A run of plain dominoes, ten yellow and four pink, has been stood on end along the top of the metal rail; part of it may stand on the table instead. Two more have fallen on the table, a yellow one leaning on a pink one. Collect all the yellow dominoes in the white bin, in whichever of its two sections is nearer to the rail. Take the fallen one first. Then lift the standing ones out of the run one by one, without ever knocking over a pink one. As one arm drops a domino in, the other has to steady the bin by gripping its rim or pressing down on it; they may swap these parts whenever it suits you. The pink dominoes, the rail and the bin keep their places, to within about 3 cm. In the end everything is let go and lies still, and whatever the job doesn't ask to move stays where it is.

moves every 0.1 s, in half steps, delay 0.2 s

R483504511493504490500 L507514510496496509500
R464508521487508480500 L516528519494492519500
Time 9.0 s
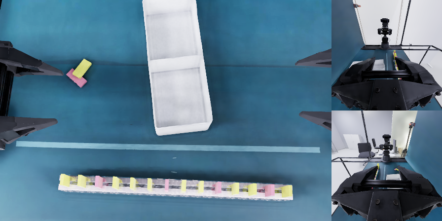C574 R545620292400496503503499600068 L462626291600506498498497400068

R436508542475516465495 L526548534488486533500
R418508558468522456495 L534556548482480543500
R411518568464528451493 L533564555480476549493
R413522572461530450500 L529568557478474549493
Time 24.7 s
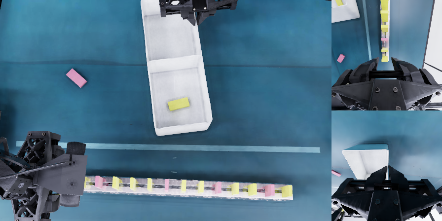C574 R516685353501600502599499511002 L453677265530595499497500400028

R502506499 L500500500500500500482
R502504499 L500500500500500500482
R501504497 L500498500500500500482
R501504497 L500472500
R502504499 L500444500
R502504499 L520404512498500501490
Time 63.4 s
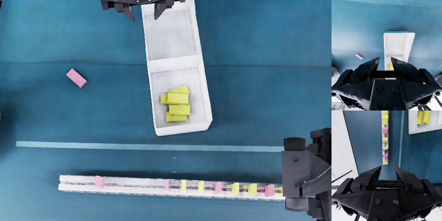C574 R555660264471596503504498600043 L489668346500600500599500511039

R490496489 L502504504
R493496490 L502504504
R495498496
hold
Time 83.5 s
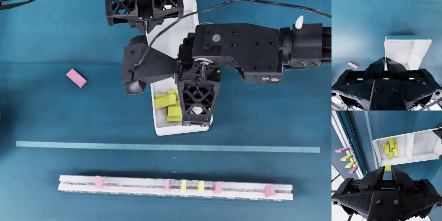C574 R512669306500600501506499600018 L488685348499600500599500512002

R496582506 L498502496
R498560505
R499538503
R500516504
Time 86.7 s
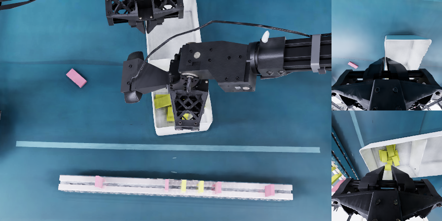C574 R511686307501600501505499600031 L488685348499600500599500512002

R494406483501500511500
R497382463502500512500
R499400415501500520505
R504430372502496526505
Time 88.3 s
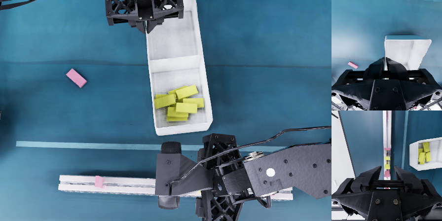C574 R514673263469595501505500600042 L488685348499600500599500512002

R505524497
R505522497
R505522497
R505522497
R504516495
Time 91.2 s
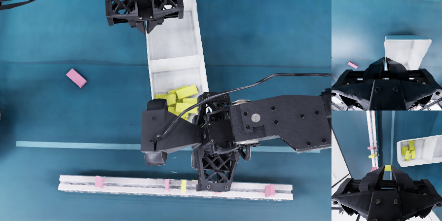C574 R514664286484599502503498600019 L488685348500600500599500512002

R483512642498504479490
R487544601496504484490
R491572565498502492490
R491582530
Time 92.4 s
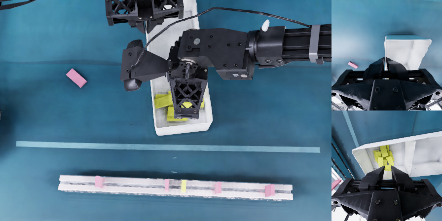C574 R510685313499600501505499600019 L488685348500600500599500512002

hold
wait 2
R502498504
hold
hold
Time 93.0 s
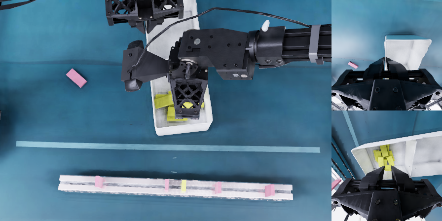C574 R511686313500600500505500600019 L488685348500600500599500512002

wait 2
R498496501500500500515
R498494501500500500515
R498466501501500502512
R498438501
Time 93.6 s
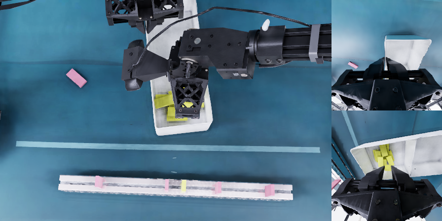C574 R511686313501600500505500600032 L488685348500600500599500512002

R490396476501500511500
R484370452501500520500
R479392403502500526505
R477422359503496528505
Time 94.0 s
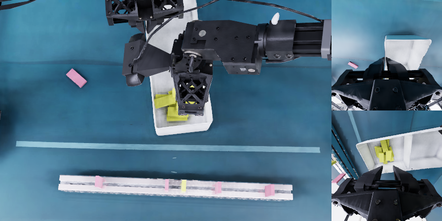C574 R512674311499600500506500600032 L488685348500600500599500512002

R482454334502494526505
R487468331501496524500
R489474344501498524505
R490478354501498524500
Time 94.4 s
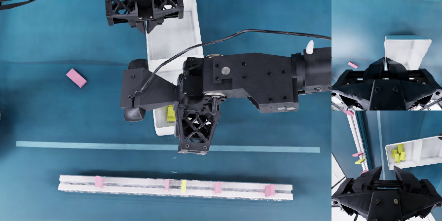C574 R508664286483599502506499600039 L488685348500600500599500512002

R492508389501496520500
R495536420502496512500
R495562460501498506500
R498580483
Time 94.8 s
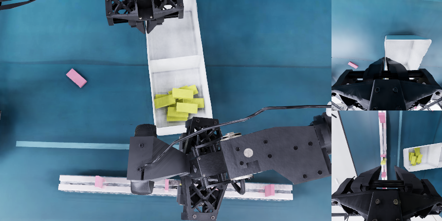C574 R507665265471596502505499600042 L488685348500600500599500512002

R501572493
R500556496
R500534496
R500520496
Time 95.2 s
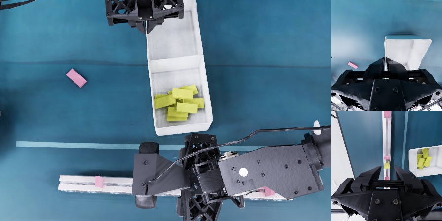C574 R507675264470596502505499600042 L488685348500600500599500512002

R500510496
R502510495
R500508496
R502510495
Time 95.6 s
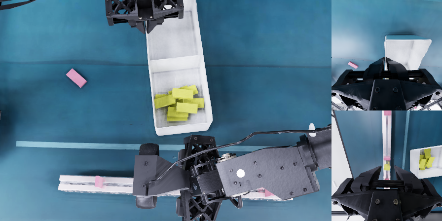C574 R507676264470596502505499600042 L488685348500600500599500512002

R502504495
R502502495
R500502496
hold
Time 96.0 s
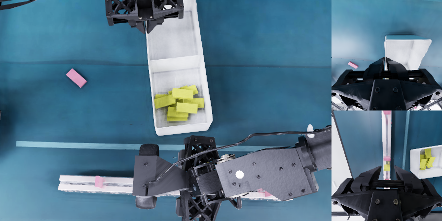C574 R507677264471596502505499600042 L488685348500600500599500512002

hold
hold
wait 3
R499498498501500502460
R500500500500500500460
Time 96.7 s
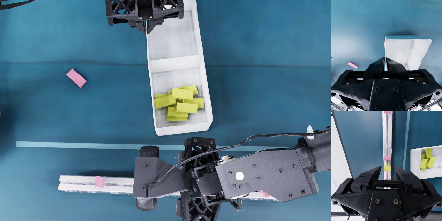C574 R507677263471596503505499600035 L488685348500600500599500512002

R500500500500500500472
R502500499500500500482
R501500502500500500482
R500500500500502500482
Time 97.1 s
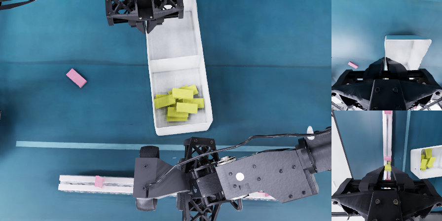C574 R507677263471596503505499600019 L488685348500600500599500512002

R500474500
R500448500
R499418528499500498490
R494396555498498496490
R497422603498502488490
R495452640498504483490
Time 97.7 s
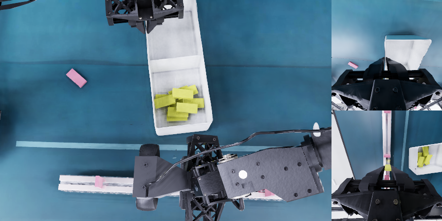C574 R509669266475597503503498600019 L488685348500600500599500512002

R498476654497506481490
R500484653496506479490
R501508637498504479490
R501522623498502479490
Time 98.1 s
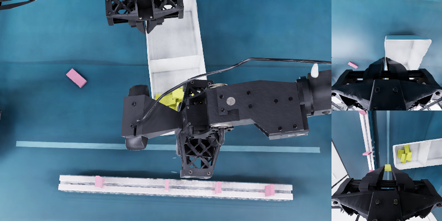C574 R510664293490599502504498600019 L488685348500600500599500512002

R499552581497502486490
R496574549498502492490
R497582520
R501584506
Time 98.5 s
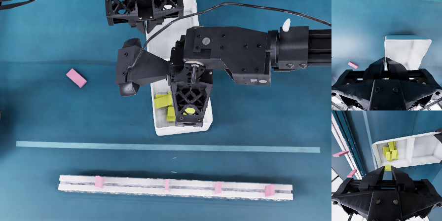C574 R510672307498600501506499600019 L488685348500600500599500512002

R502564504
R504546503498500496490
R504524503
R504510503
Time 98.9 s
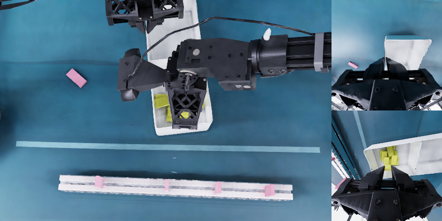C574 R509684307499600501505499600019 L488685348500600500599500512002

R504502503
R502502504
R502502504
R502500504
R503500505
R502500504
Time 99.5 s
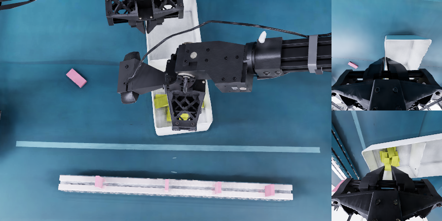C574 R509685307500600501505499600019 L488685348500600500599500512002

R503500505
hold
hold
hold
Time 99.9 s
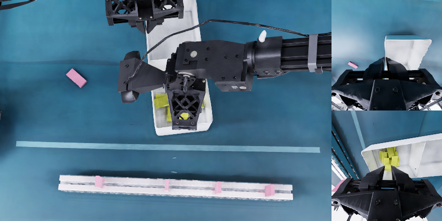C574 R510685307500600500505500600019 L488685348500600500599500512002

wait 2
R500496500501500502515
R500494500500500500515
R498464501501500502512
R496434502
R511388499
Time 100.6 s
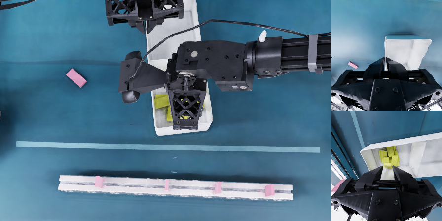C574 R511684307503600500505500600032 L488685348500600500599500512002

R523356497501500506500
R564370489501500506500
R600398484
R608432483
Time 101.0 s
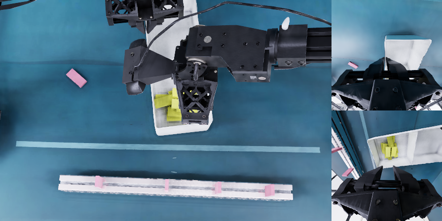C574 R519664306501600500505500600032 L488685348500600500599500512002

R600454484
R569472489 L499500498500500500527
R546482492 L497500499500500500527
R522492495 L499474498500500500518
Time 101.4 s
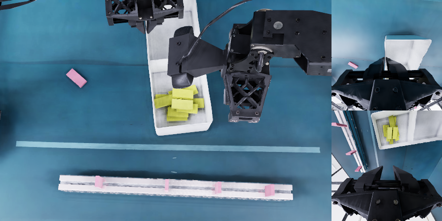C574 R534656304500600500505500600032 L488685348499600500599501512009

R510498497 L497450499
L493404495
L492364493
L458380475504500494500
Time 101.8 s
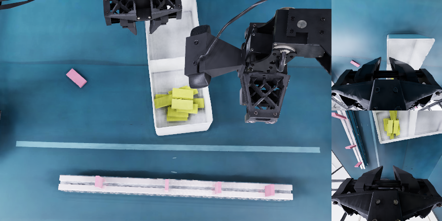C574 R537655303500600500505500600032 L486681347497600499599504512027

L422416457502500495500
L414452452
L421470455
L443484468
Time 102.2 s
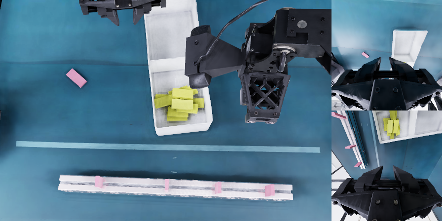C574 R537655303500600500505500600032 L476665341498600499599502512027

L460488480
L481492489
L492496497
L498496501
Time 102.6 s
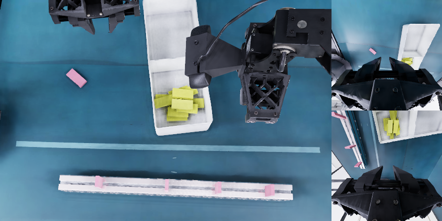C574 R537655303500600500505500600033 L468663336499600499599501512027

L500496500
L499496503
L501494502
L501496502
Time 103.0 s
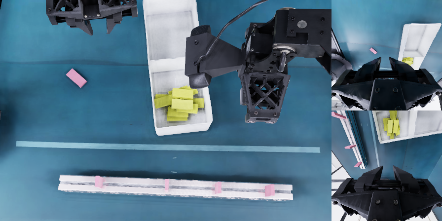C574 R537655303500600500505500600033 L467663336499600499599501512027

hold
hold
hold
hold
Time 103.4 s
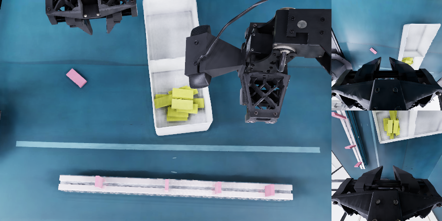C574 R537655303500600500505500600033 L467663336499600499599501512027

hold
hold
hold
hold
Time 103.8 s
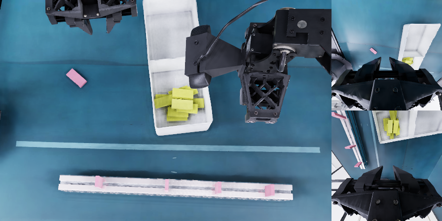C574 R537655303500600500505500600033 L467663336499600500599501512027

hold
hold
hold
hold
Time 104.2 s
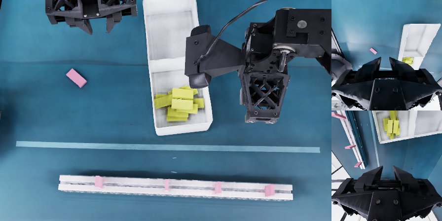C574 R537655303500600500505500600033 L467663336499600500599501512027

done
